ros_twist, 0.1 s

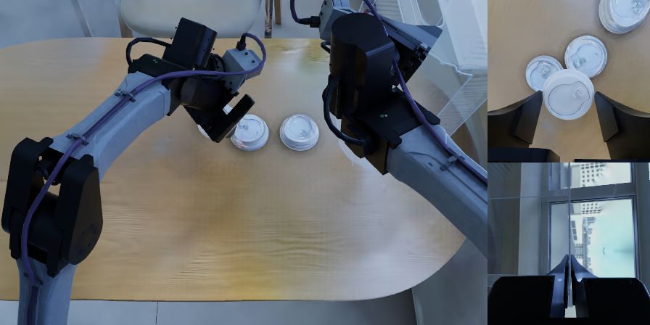R 451 -254 339, 80 -59 -10, 0 -16 99, 2. L 475 58 78, 34 -46 -82, -82 -58 -2, 80. Camera 0 10 848, 44 0 -90, 0 -100 0

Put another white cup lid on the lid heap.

right_twist: {linear: {x: 0.000, y: 0.000, z: 0.000}, angular: {x: -0.03, y: 0.00, z: 0.03}}
right_gripper: {position: 0.000}
left_twist: {linear: {x: 0.004, y: -0.005, z: -0.001}, angular: {x: 0.00, y: 0.00, z: 0.00}}
left_gripper: {position: 0.062}
